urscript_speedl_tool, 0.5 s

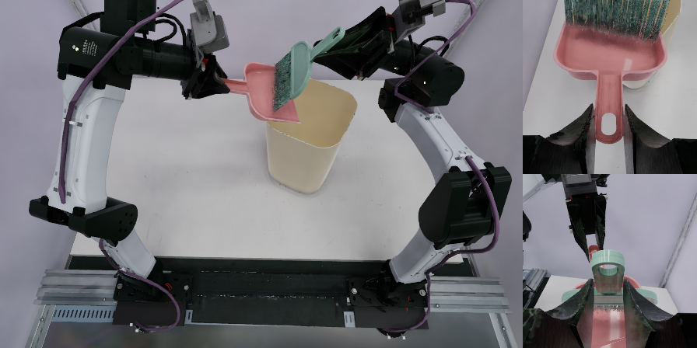R 108 348 455, -94 -33 0, 5 -16 99, 24. L -74 412 444, 85 44 30, 20 25 -95, 26. Camera 835, -1 87 50, 100 1 0

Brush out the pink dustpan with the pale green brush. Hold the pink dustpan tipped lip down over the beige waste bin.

speedl(in_tool([0.000, 0.000, 0.000, 0.00, 0.00, 0.01]), a=5) # right
rq_move(255) # right
speedl(in_tool([0.000, 0.000, 0.000, 0.00, 0.00, 0.00]), a=5) # left
rq_move(255) # left
